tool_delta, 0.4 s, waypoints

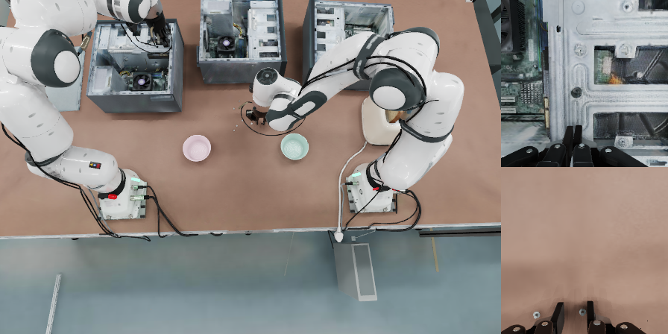R 58 1130 516, 0 100 -1, 100 0 -5, 26. L -353 983 809, 1 100 0, -2 0 100, 5. Camera 1144, 1 97 26, 100 -1 0

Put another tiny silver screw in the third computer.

R498506501500501500501 L497505501500501500495
